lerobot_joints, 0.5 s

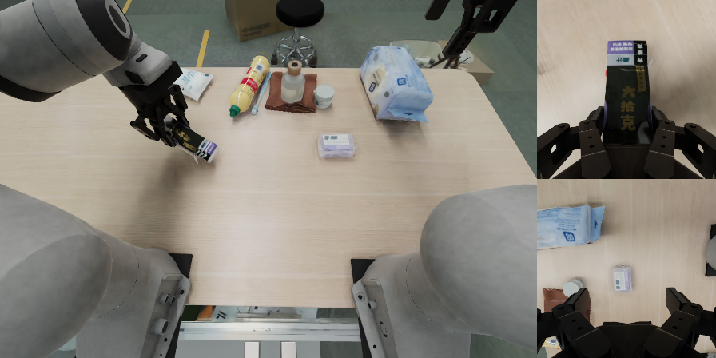R joints 0 -41 1 -153 1 112 46, 329 -245 313, 0 1 -100, -100 2 0, 85. L joints -18 -5 20 -163 -22 149 92, 330 231 74, -11 -23 -97, -91 42 1, 48. Camera -37 -2 521, 48 2 -88, 3 -100 -1
{"right_j1.pos": -0.2, "right_j2.pos": -41.1, "right_j3.pos": 0.6, "right_j4.pos": -152.8, "right_j5.pos": 1.0, "right_j6.pos": 111.6, "right_j7.pos": 45.8, "right_grip.pos": 100, "left_j1.pos": -18.3, "left_j2.pos": -4.7, "left_j3.pos": 20.4, "left_j4.pos": -162.5, "left_j5.pos": -22.5, "left_j6.pos": 149.0, "left_j7.pos": 91.6, "left_grip.pos": 57}

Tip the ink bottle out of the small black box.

{"right_j1.pos": -0.2, "right_j2.pos": -41.1, "right_j3.pos": 0.6, "right_j4.pos": -152.8, "right_j5.pos": 1.0, "right_j6.pos": 111.6, "right_j7.pos": 45.8, "right_grip.pos": 100, "left_j1.pos": -10.4, "left_j2.pos": -11.6, "left_j3.pos": 7.7, "left_j4.pos": -169.4, "left_j5.pos": 7.4, "left_j6.pos": 158.2, "left_j7.pos": 57.4, "left_grip.pos": 10}
